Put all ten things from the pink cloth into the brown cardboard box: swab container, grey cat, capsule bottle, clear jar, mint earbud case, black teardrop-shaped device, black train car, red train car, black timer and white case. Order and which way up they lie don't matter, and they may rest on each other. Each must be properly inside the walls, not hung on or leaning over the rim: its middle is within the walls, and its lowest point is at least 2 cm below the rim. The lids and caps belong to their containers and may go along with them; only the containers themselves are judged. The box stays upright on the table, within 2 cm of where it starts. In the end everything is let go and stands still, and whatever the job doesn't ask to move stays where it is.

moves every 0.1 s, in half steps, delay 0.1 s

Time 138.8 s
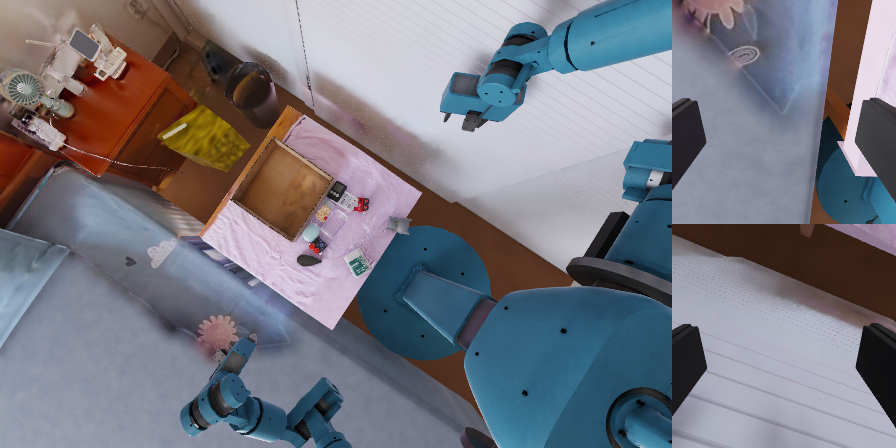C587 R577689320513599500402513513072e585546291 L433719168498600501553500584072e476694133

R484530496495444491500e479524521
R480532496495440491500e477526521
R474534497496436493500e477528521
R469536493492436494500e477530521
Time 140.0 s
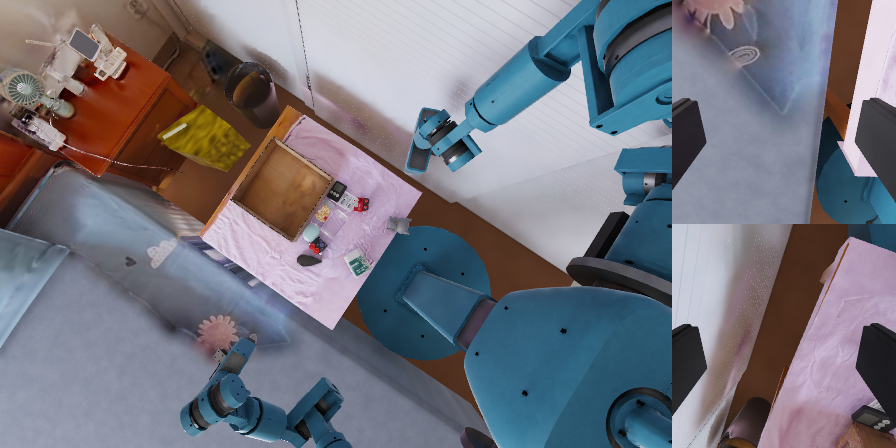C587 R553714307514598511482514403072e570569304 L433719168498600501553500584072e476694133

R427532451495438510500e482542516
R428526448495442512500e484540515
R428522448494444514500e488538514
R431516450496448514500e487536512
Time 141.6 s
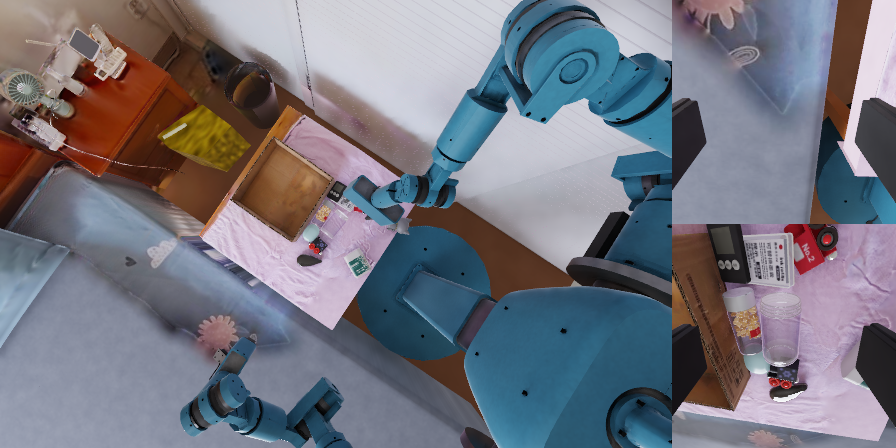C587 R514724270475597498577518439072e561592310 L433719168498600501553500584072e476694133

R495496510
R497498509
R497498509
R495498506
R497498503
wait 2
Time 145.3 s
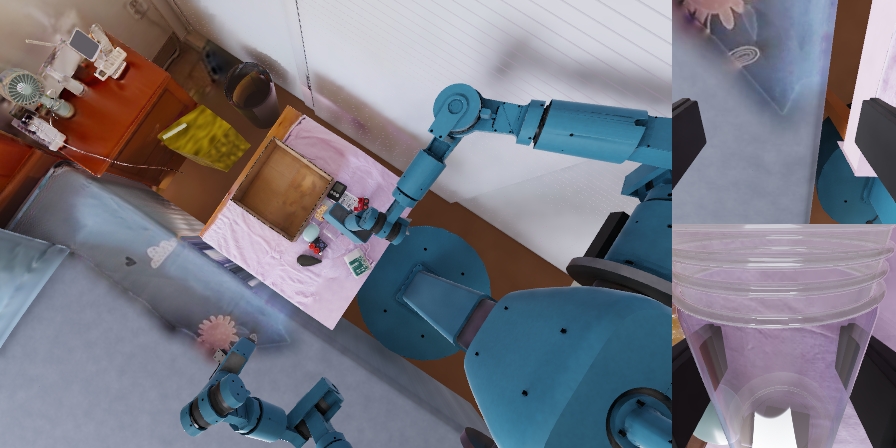C587 R499760258475597498576519438052e561648309 L433719168498600501553500584072e476694133

R501500502500500500489
R504472501
R508444506500504500490
R485432525499516504490
R461430543498526509490
R456430547497530511490e511476530
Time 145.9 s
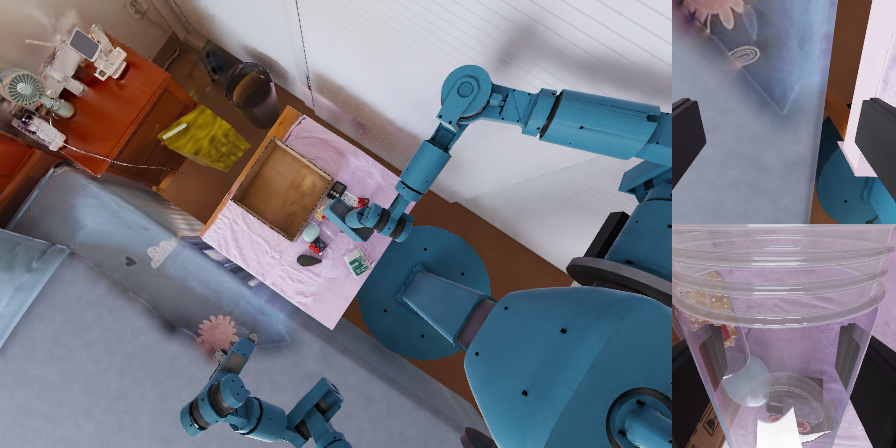C587 R496746263472596500568520429052e562641314 L433719168498600501553500584072e476694133

R454432549497530511490e511480528
R454434549495532512490
R454432547495530512490
R459440544495526510490
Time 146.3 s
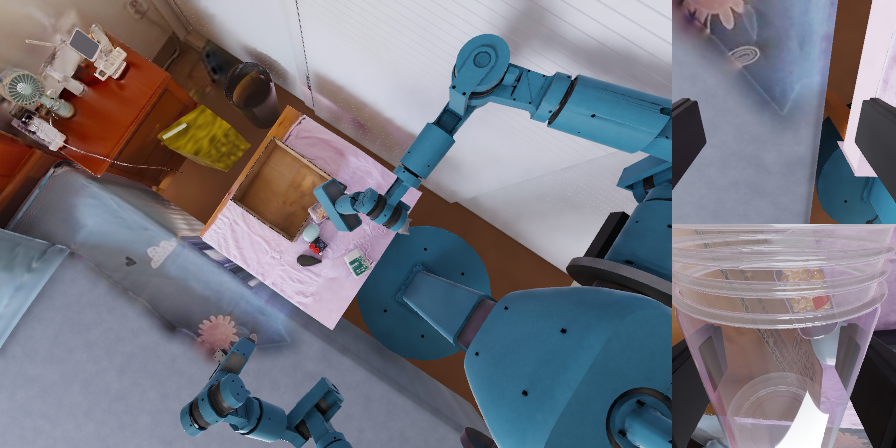C587 R487734272465594504550523416052e563636318 L433719168498600501553500584072e476694133

R463446538495524510490
R481470520497514505490
R495494504
hold
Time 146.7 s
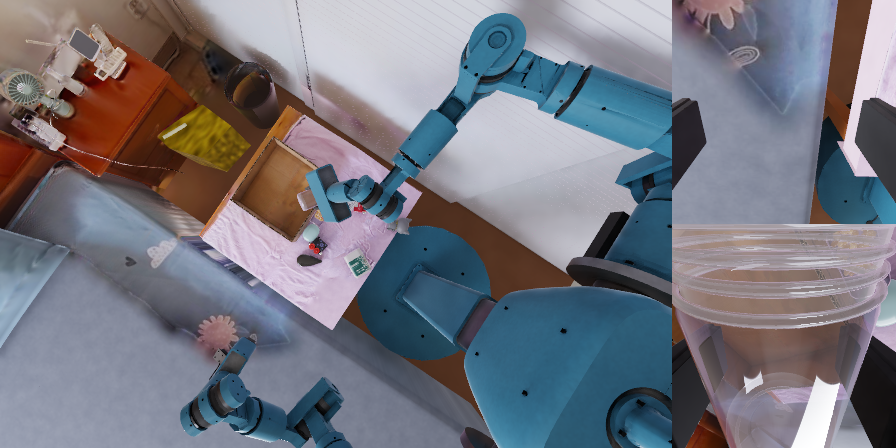C587 R481724279461592507537523410052e564632320 L433719168498600501553500584072e476694133

hold
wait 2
R495506504501502502490e499502498
R481520514497512503490e498512492
R464540527492524507490e495524485
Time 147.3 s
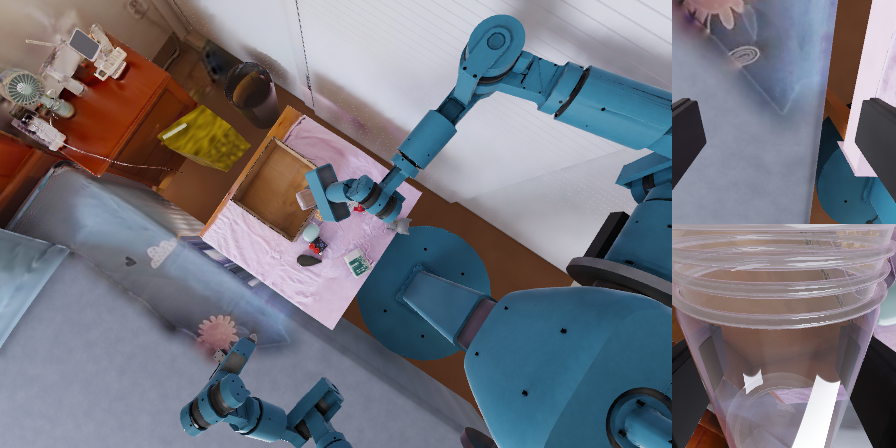C587 R479726280460591508532522408052e563634319 L433719168498600501553500584072e476694133

R449556540489534512490e493532477
R442562551488540514490e491538469
R438564565488540516490e492542465
R439558566489540518490e490544461
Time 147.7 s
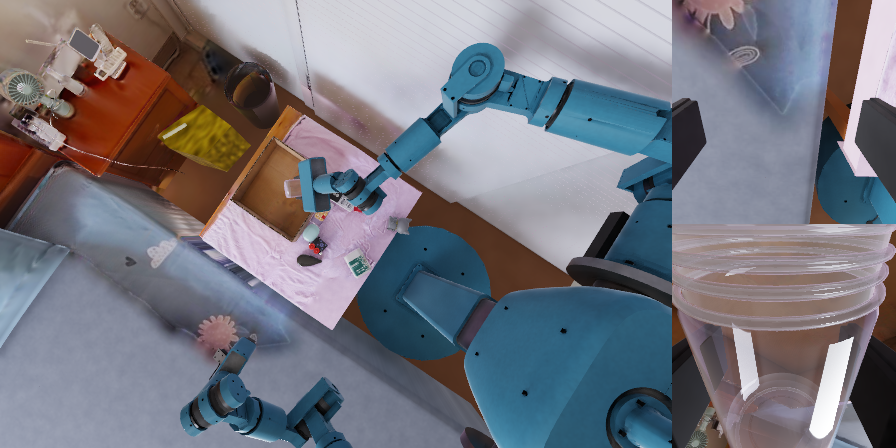C587 R468737289454588511506515401052e562639315 L433719168498600501553500584072e476694133

R445548569491538519490e492544461
R450538563491532519490e495540464
R460526554493526517490e497534468
R472514540496518514490e497524476
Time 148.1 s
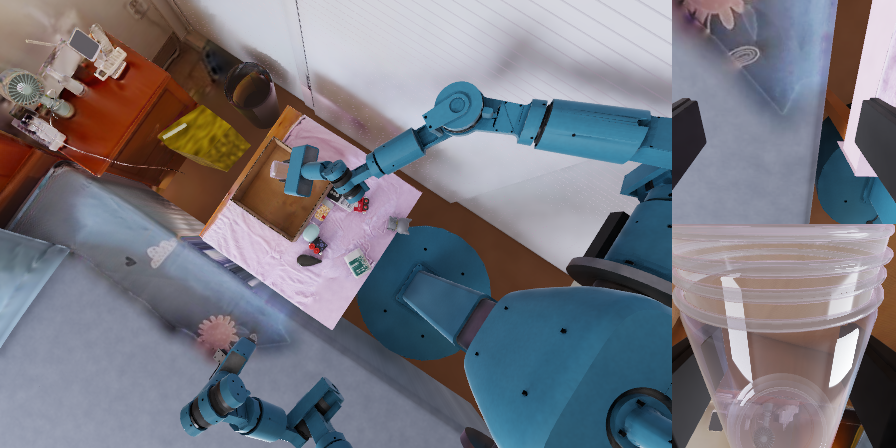C587 R455747305445581519475506403052e560648307 L433719168498600501553500584072e476694133

R484508524498510509490e500514485
R494504508e500506494
hold
hold
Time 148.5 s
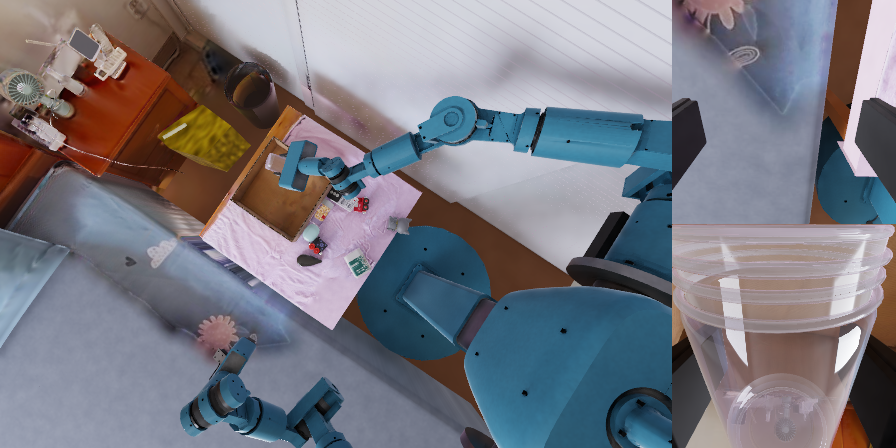C587 R452748308442579521470504405052e560651304 L433719168498600501553500584072e476694133

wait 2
R500508500
R502516499
R501518498
R500518500
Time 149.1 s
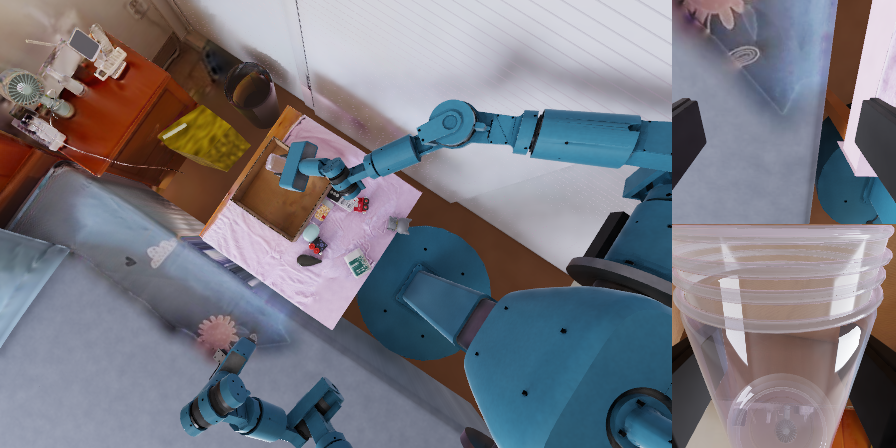C587 R452751308442579521470504405052e560653303 L433719168498600501553500584072e476694133

R500510500498500501514
R501502498498500501511
R499500498
hold
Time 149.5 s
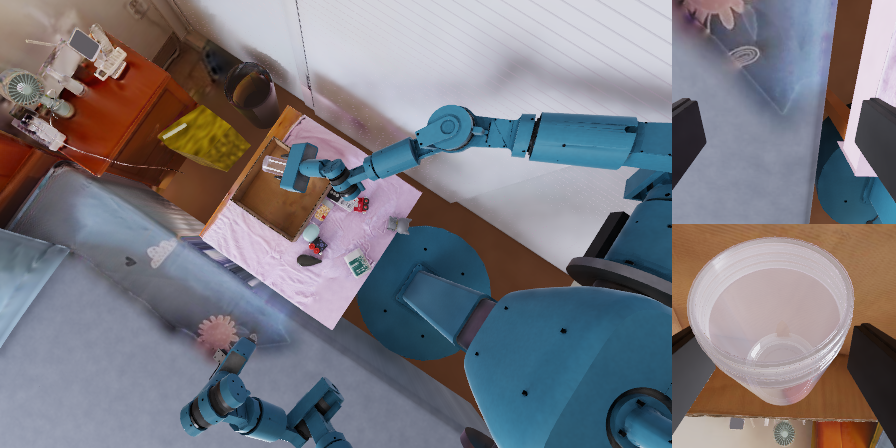C587 R453752308442579520471503404063e561654302 L433719168498600501553500584072e476694133

hold
hold
R519476492501496498500
R537450483503494495500
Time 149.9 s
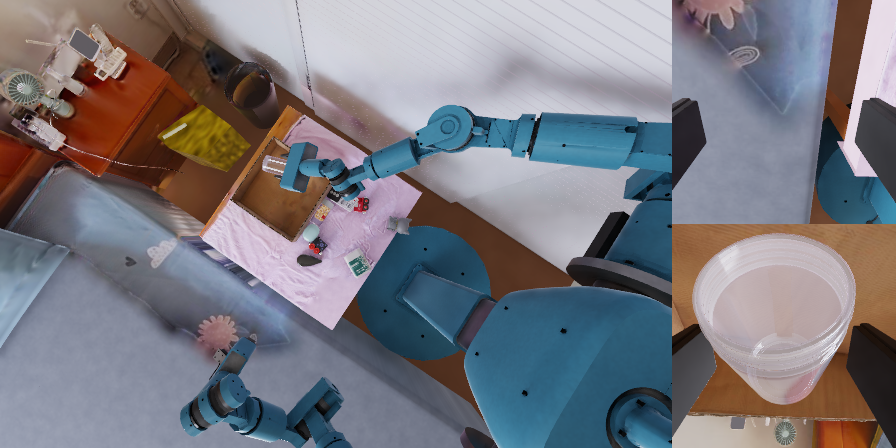C587 R454751305443580519472503404063e561651304 L433719168498600501553500584072e476694133

R536450473509484489500
R531456472514476483500e499456525
R530458466513472481488e498460515
R527460465511472480488
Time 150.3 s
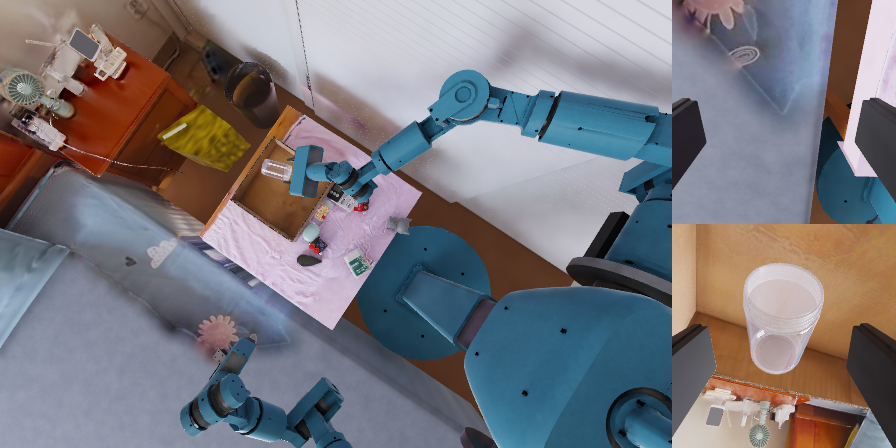C587 R462742301448583519486513402060e561642312 L433719168498600501553500584072e476694133

R526460467511472480494
R527460465511472482500
R523464466510474484500
R522466470508476485500
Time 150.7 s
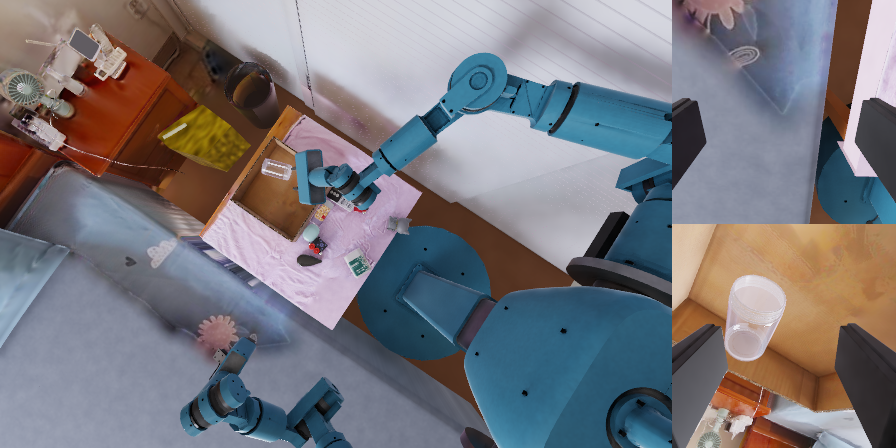C587 R469733293458590515512522403051e559632313 L433719168498600501553500584072e476694133

R512480484504488493500e501492504
R499494498e504508505
hold
hold
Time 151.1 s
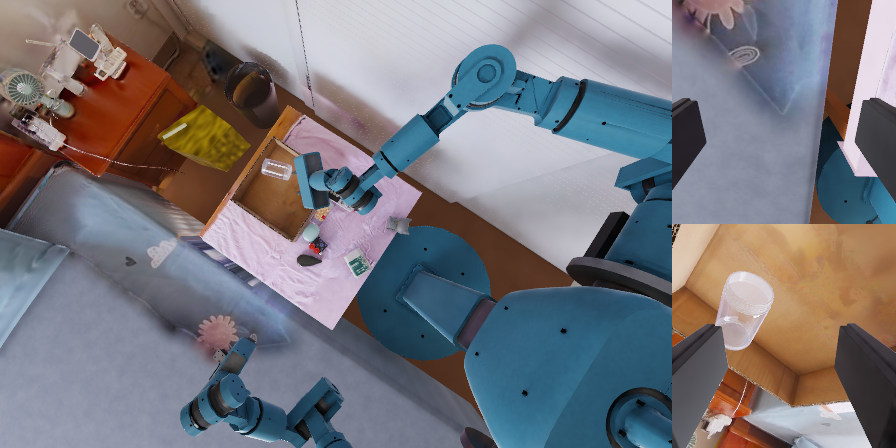C587 R470730291460590515518524405051e559629313 L433719168498600501553500584072e476694133

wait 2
R501502498499498498500e500502500
R505506490503492495500e499506496
R511512482504486493500e498514492
R515516475505480488500e497518490
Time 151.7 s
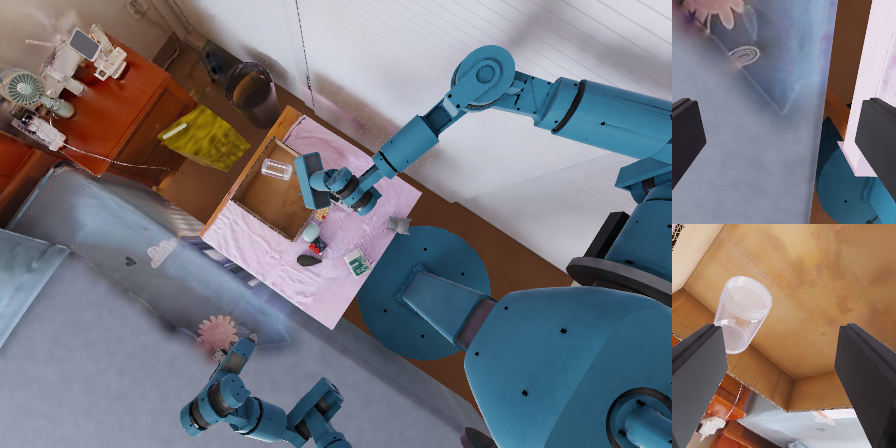C587 R471731289462592514525525407051e559631312 L433719168498600501553500584072e476694133

R522520468508474485500e495524485
R526522461507470483500e497526482
R531524457504466480500e496528480
R534522454504464480500e498530480
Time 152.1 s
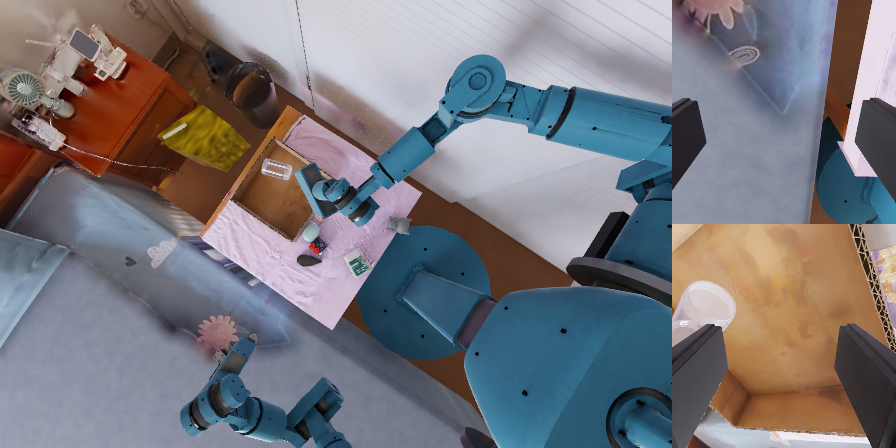C587 R477736282472595512550525417051e558636308 L433719168498600501553500584072e476694133

R537522456504464480500e498530478
R538522453502464479500e498528478
R535518456501466481500e498526480
R532514459497470484500e499522484
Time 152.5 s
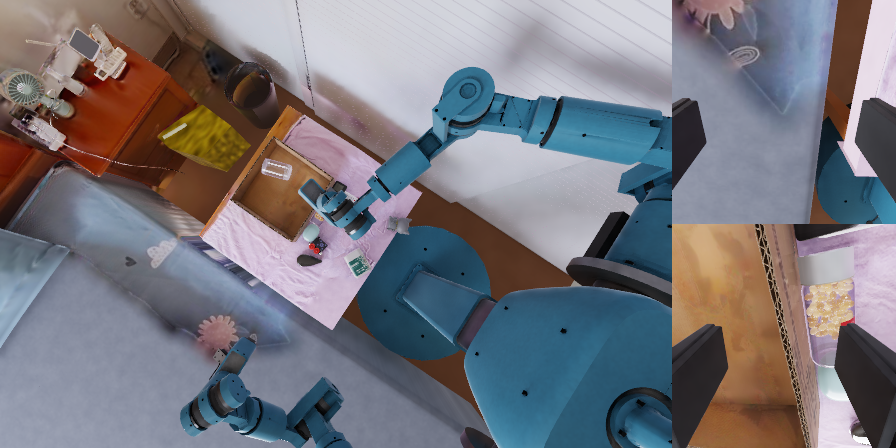C587 R484740274483598509572519433051e557641304 L433719168498600501553500584072e476694133

R528512469498474486500e500518487
R520510477499480490500e501514489
R512504486498490494500e500508494
R505500494e500502500
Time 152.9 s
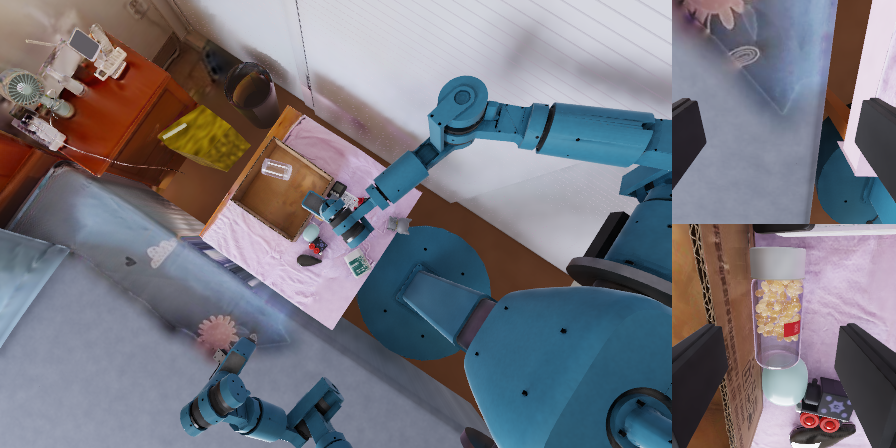C587 R490742268491599506584511447051e557645301 L433719168498600501553500584072e476694133

hold
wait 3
R498512501
R498524501500502500500
R501518502
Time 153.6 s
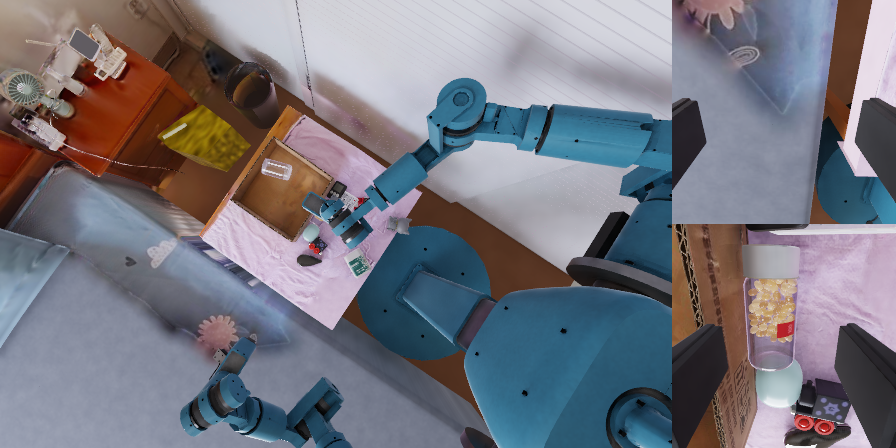C587 R490744267491600505584510447051e557646300 L433719168498600501553500584072e476694133

R498518501500502500500
R496526501500504500500
R500518500e507526494
R500518500e507526494
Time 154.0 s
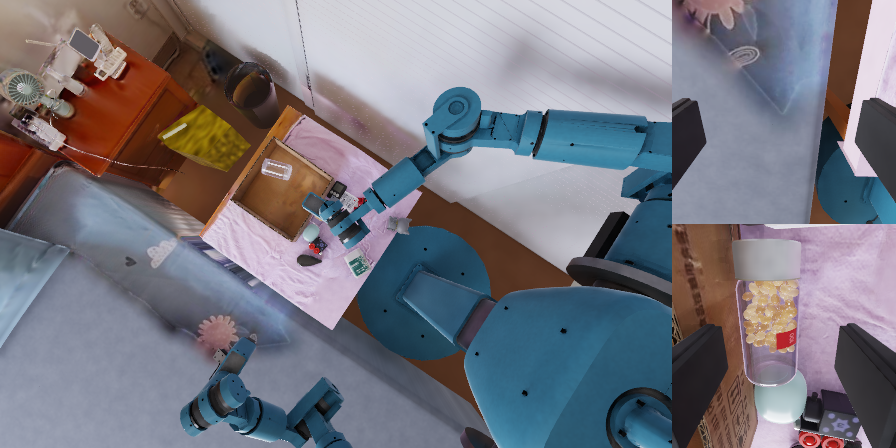C587 R489748268491599506583510445051e558649298 L433719168498600501553500584072e476694133

R498526501498504501500
R499518502
R501518502
R500524500
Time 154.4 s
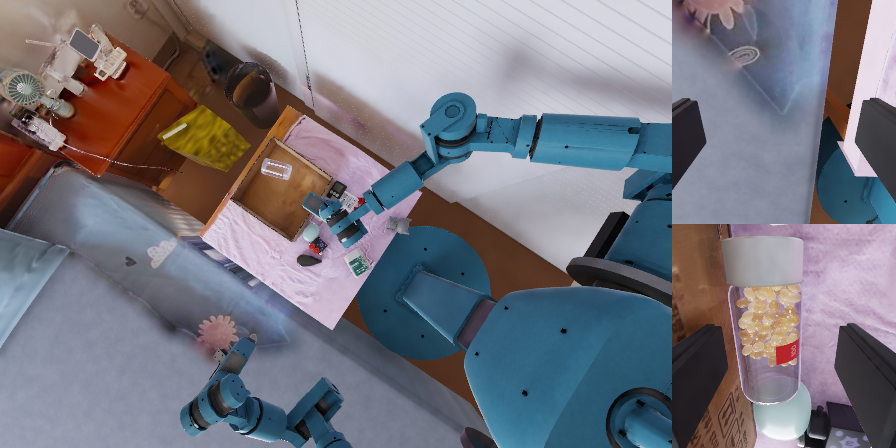C587 R489753268491600505582510444051e558653296 L433719168498600501553500584072e476694133

R500518500
R499518498
R500524500e506526484
R502518499e507524488
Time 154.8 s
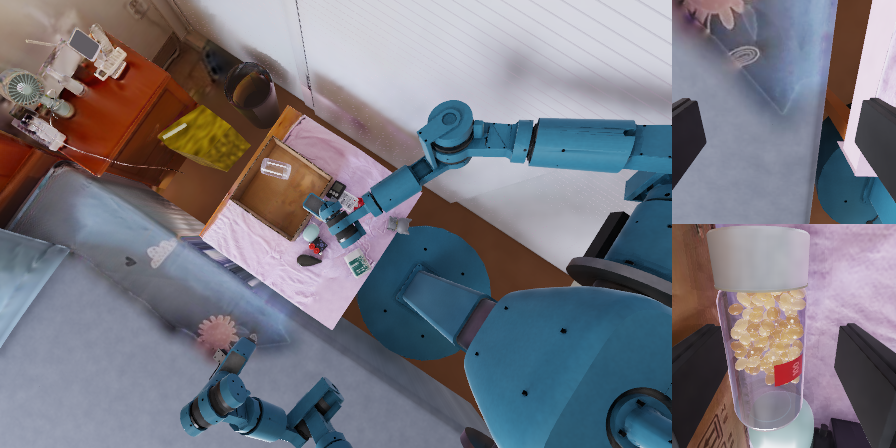C587 R488757268491599505582511444051e559656293 L433719168498600501553500584072e476694133

R501518498
R500522500
R502514499500500500477
R501504498500500500477
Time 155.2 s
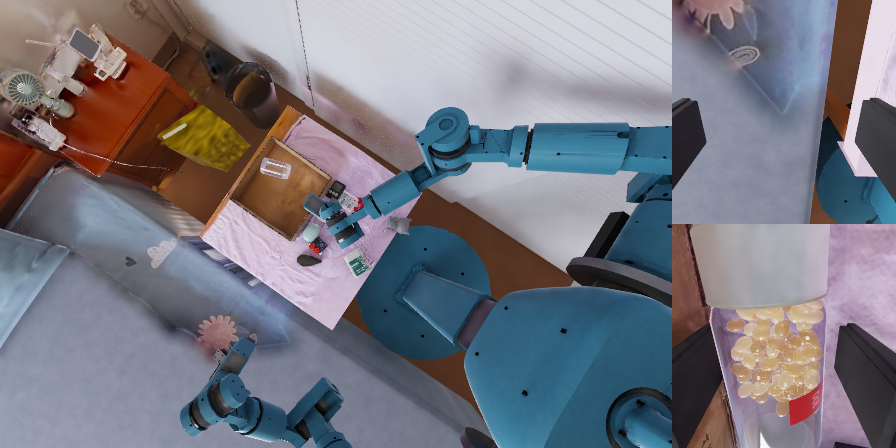C587 R489761268491599505582510444046e560659291 L433719168498600501553500584072e476694133

R500500500500500500489
R500500500500500500489
R498500501500500500489
R507470496
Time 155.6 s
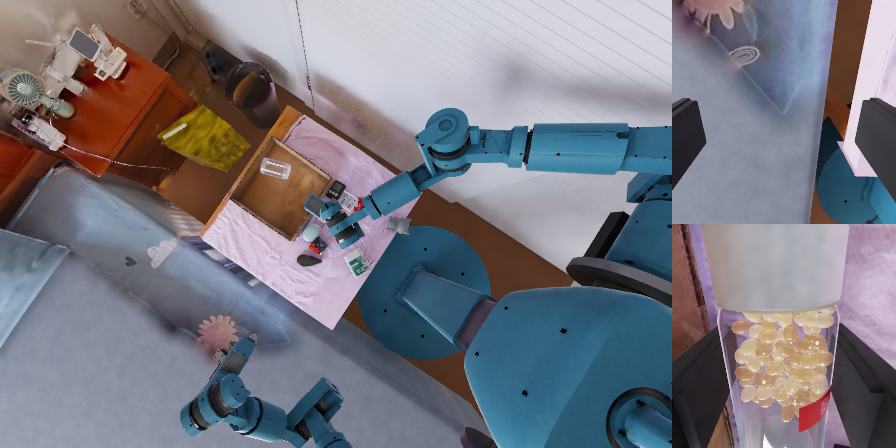C587 R489761268491599505582510444040e560658293 L433719168498600501553500584072e476694133

R514440490
R514420492
R518408490
R490418503500486508490e505472544
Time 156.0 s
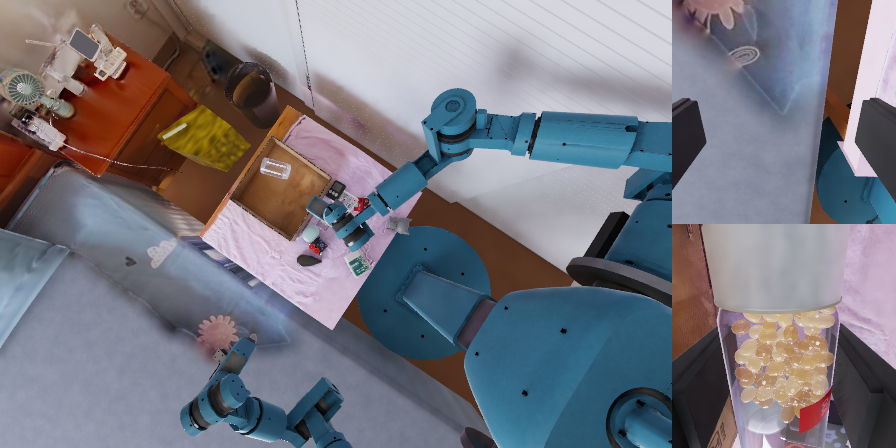C587 R493745265492600505583510444040e560653301 L433719168498600501553500584072e476694133

R465436517498474513490e508478541
R456452526496472516490
R450460530497472518490
R450462530498472515490
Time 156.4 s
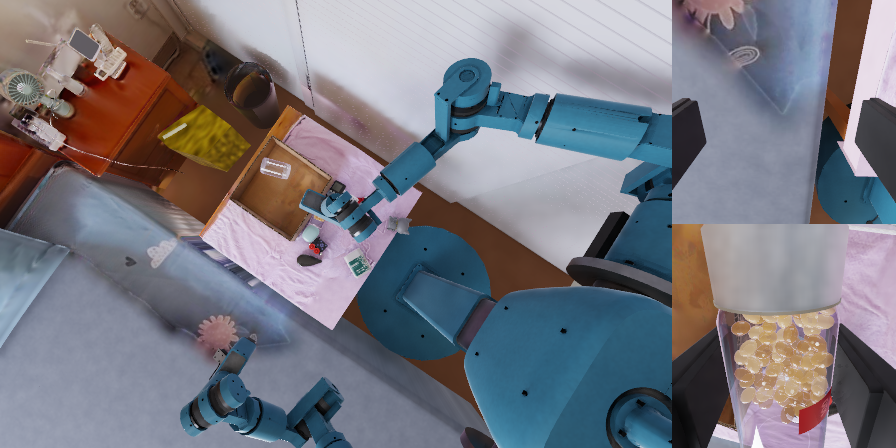C587 R484734269480598500591519463040e561648309 L433719168498600501553500584072e476694133

R450462530501470516490
R448462530501472518490
R450462530501472516490
R450462528501472518490
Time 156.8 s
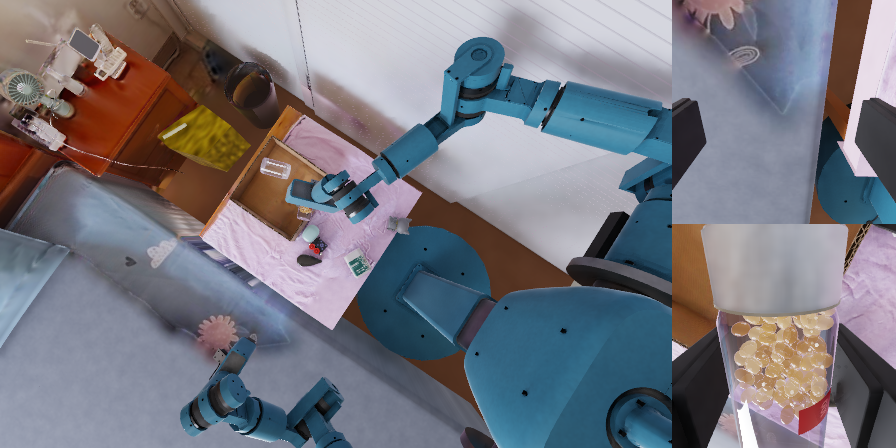C587 R475727274469595495594529482040e563644314 L433719168498600501553500584072e476694133

R450462528504474520490
R452464529506474519490
R450464530504474520490
R456468526505476517490
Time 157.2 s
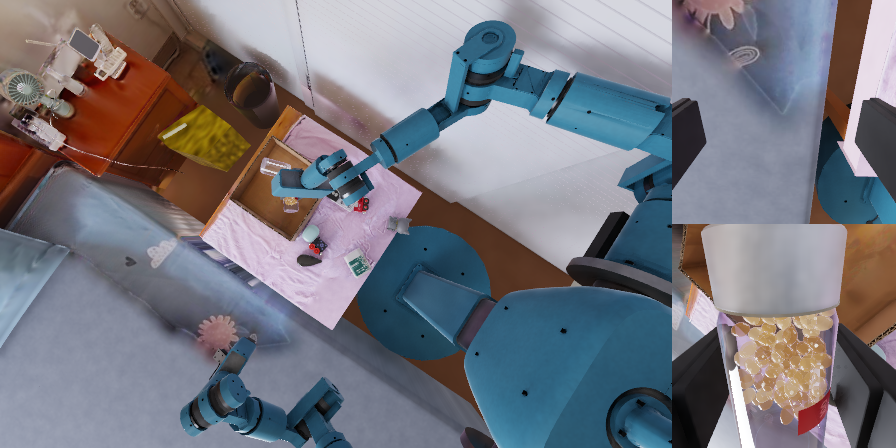C587 R462718280455589488589545506040e564641318 L433719168498600501553500584072e476694133

R461470522505480515490
R479484513502490508490
R495496506
hold
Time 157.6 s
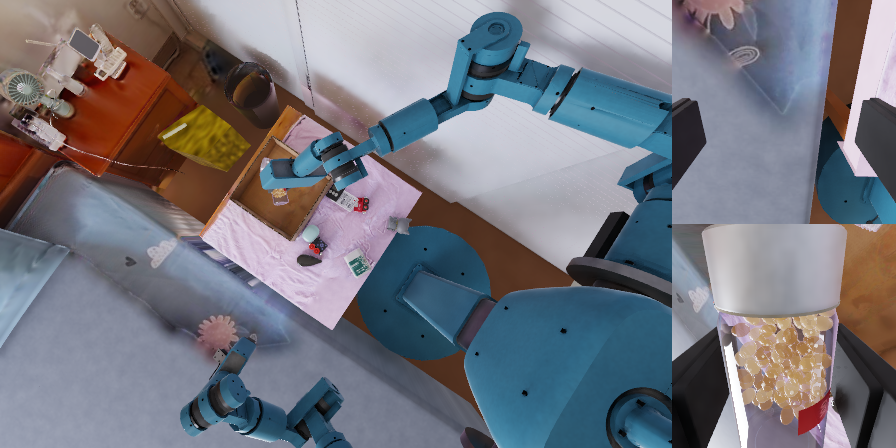C587 R457714283451586486585551515040e564640319 L433719168498600501553500584072e476694133

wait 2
R501514498e499504496
R502552491497498497490e495516483
R503594489496496493490e488528466
R505620488496498493490e484536453
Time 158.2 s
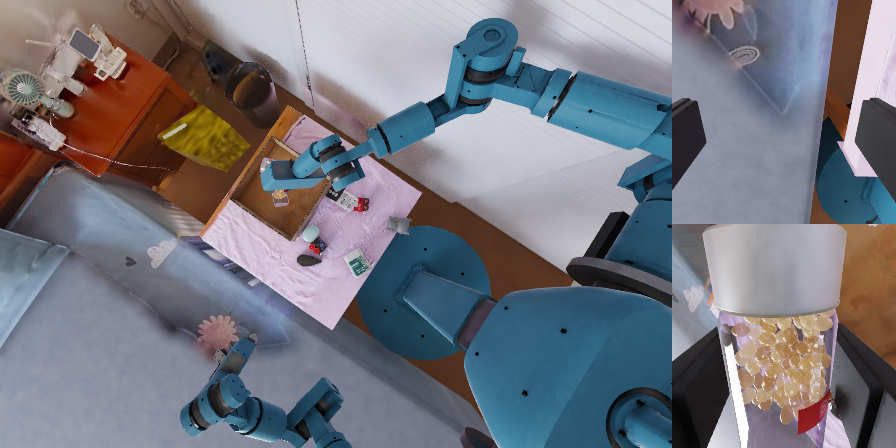C587 R457724282453586484586550515040e563642315 L433719168498600501553500584072e476694133

R502624493e483540444
R499612502502500501490e487538443
R497590509504502505490e489534449
R492564515504502505490e493526456
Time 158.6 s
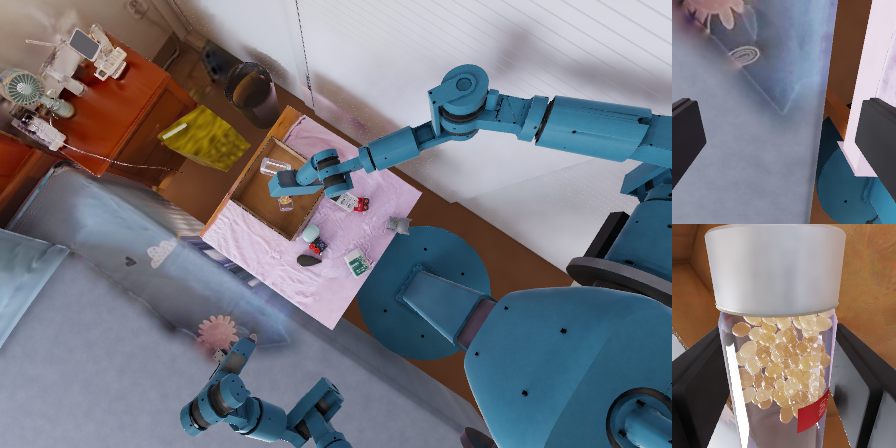C587 R456745282452586483586550514040e560649306 L433719168498600501553500584072e476694133

R494536508503500503490e495518468
R499514504e499506490
hold
hold
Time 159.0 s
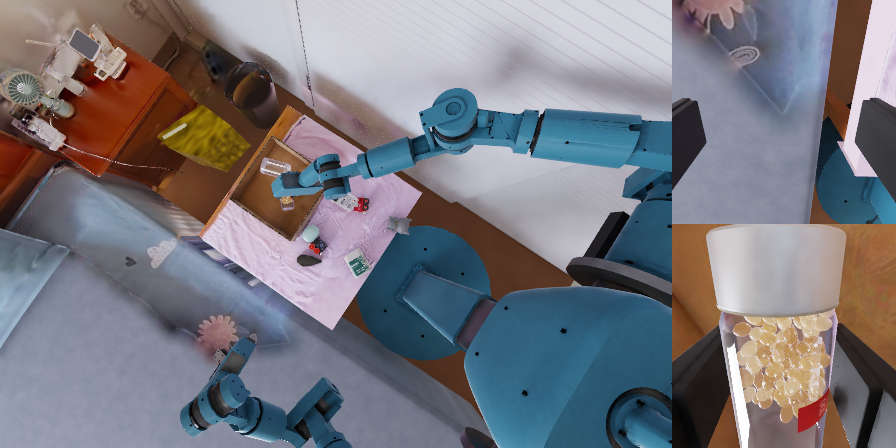C587 R456753284451586485585551514040e560653300 L433719168498600501553500584072e476694133

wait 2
R500508500
R500516500502502499490
R499516498
R499516498
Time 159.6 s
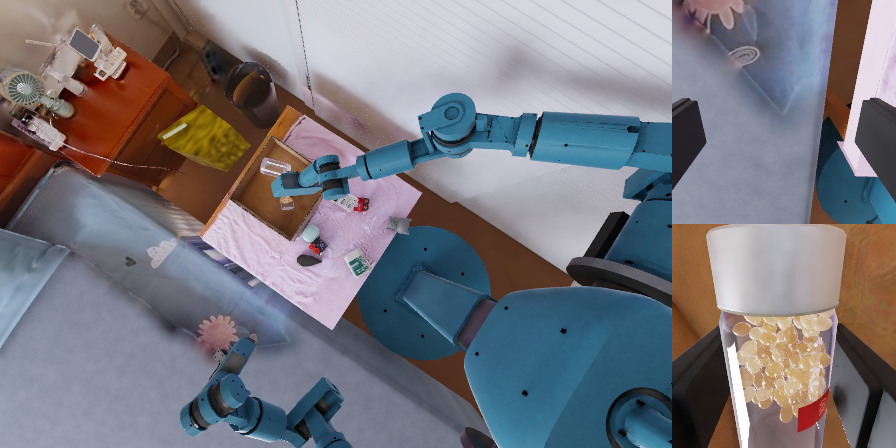C587 R456754284451586486585551515040e559653299 L433719168498600501553500584072e476694133

R500510500500500500514
R501504498500500500511
R500500500500500500505
hold
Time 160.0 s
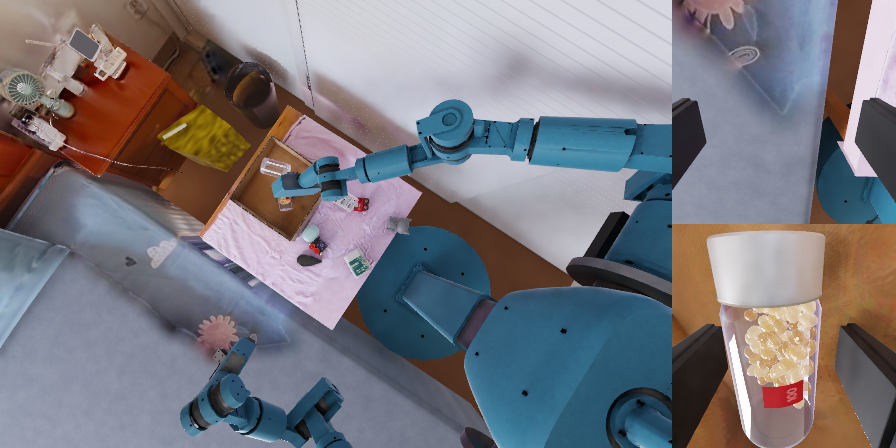C587 R456756284451586486585551515051e559654296 L433719168498600501553500584072e476694133

hold
hold
R500460500500500500521
R500420500500500500521
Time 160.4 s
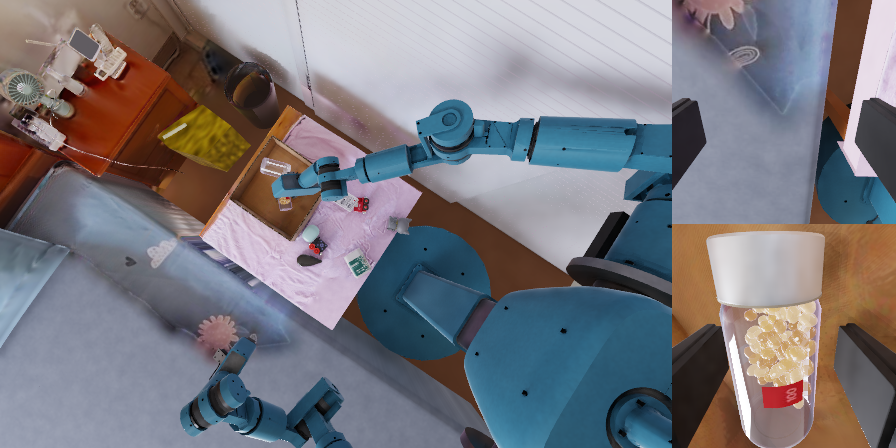C587 R456753282451586485585551513062e559651299 L433719168498600501553500584072e476694133

R498402509502498501510
R497396505e508438560
R498438507e507470531
R501484502
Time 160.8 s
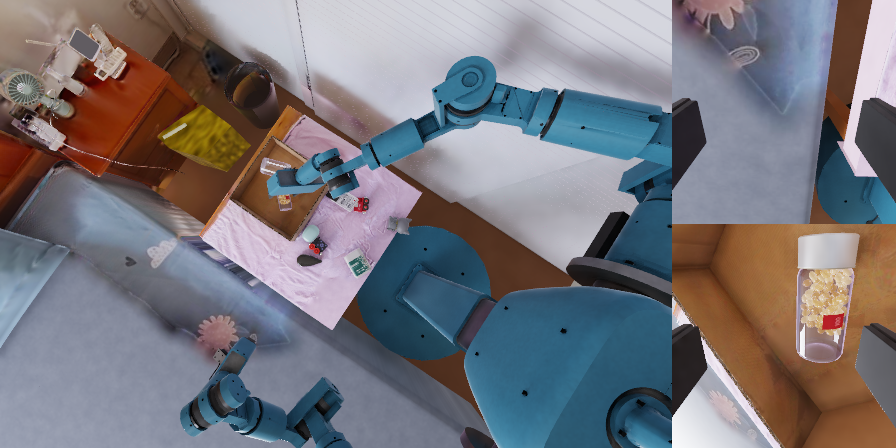C587 R455734283450585486584552515072e560642310 L433719168498600501553500584072e476694133

hold
hold
hold
R501496496502496499500e498496499
R507488483509488502500e496482501
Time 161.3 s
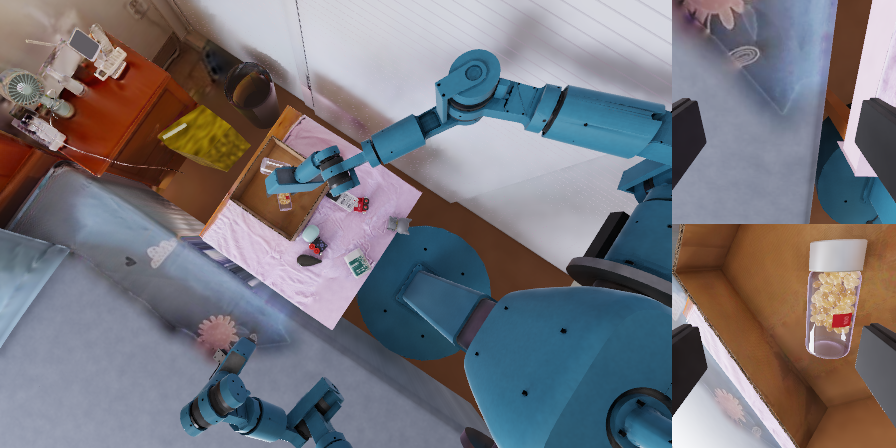C587 R456735284451586486585551516072e560639312 L433719168498600501553500584072e476694133

R518480470518480503500e493462506
R533478463525470501500e491446505
R553484467531464499500e492432507
R577494479532462497500e494422508
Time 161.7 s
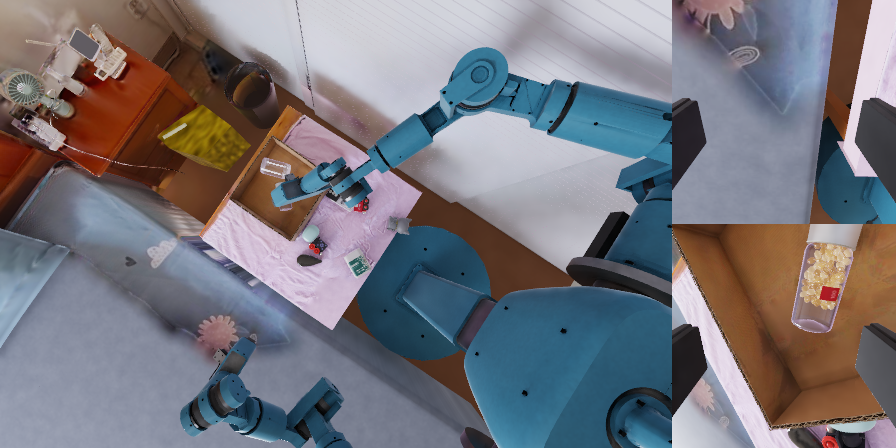C587 R462732277452587490580548537072e559632313 L433719168498600501553500584072e476694133

R598504498534462494500e497418505
R609512524534466490500e499418502
R614516539531472486500e501424498
R605512550526478488500e503434497
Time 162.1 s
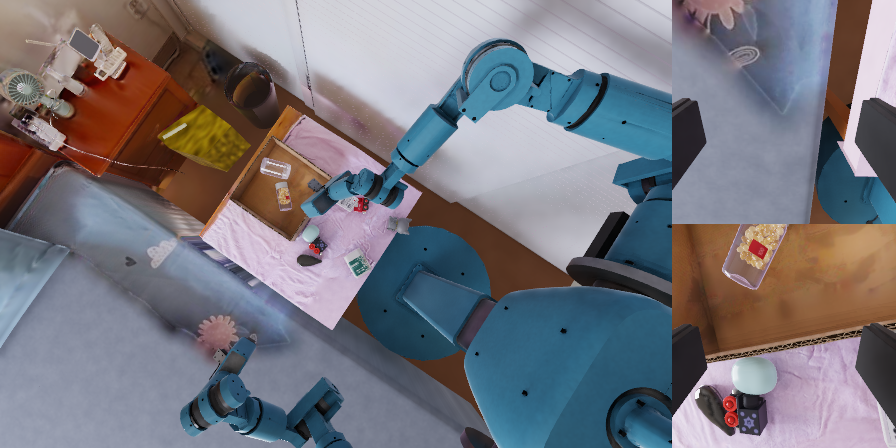C587 R487734280460592502567527569072e559614314 L433719168498600501553500584072e476694133

R586508549520484490500e503448497
R552504533512492492500e503470497
R518500511505498496500e502490499
hold
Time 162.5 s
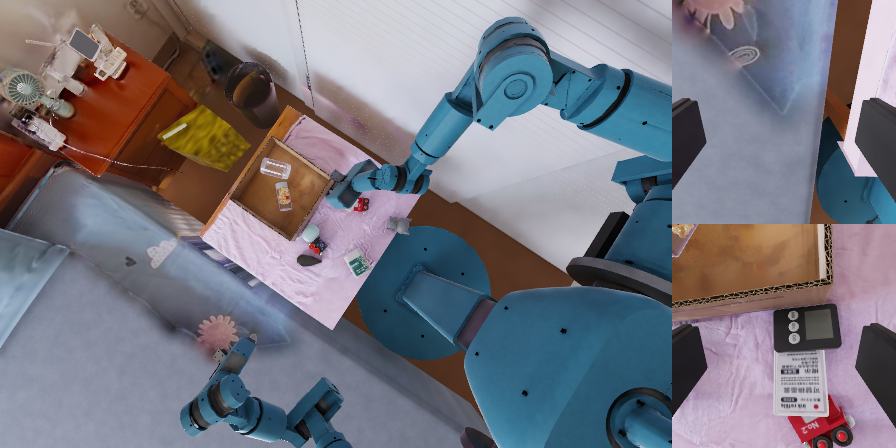C587 R499735287465593508562517576072e559606313 L433719168498600501553500584072e476694133

hold
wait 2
R509530503502496499500e497528505
R528588504507488496500e493580506
R535600500509488495500e494590502
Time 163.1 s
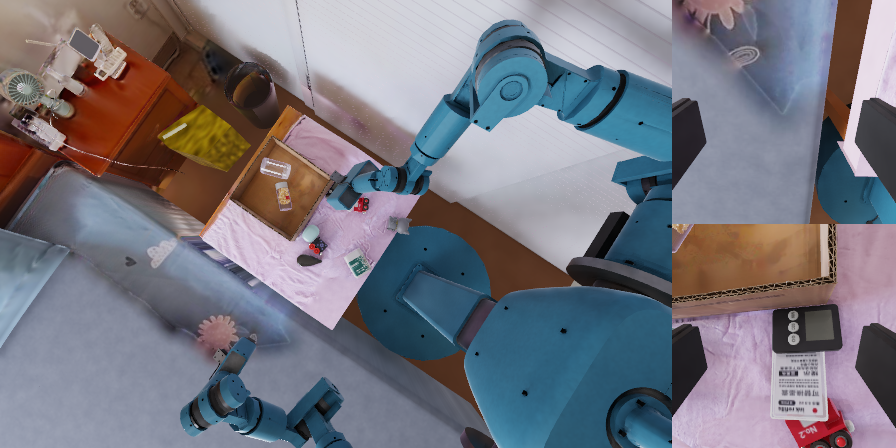C587 R501743287465593509559514579072e559610313 L433719168498600501553500584072e476694133

R521552494505494496500e498548499
R508512498
hold
hold
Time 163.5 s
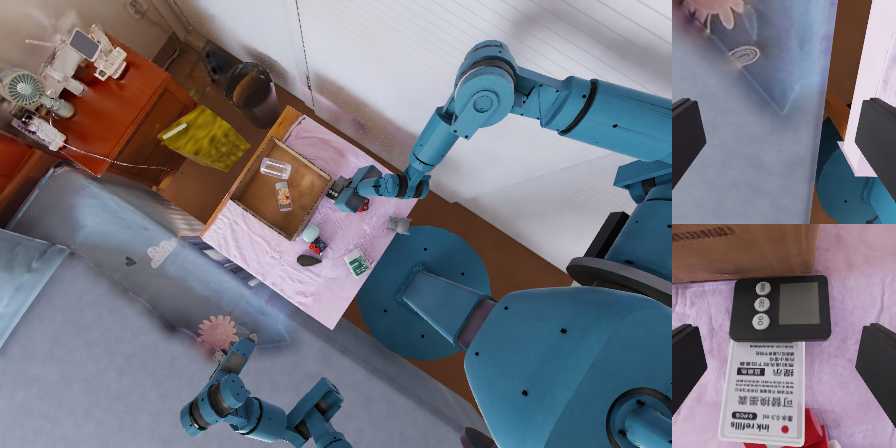C587 R504750287467594511557511581072e558620314 L433719168498600501553500584072e476694133

hold
R492508502498502501500
R487516504
R489520503500502500500
R487520506500504500500e508540514
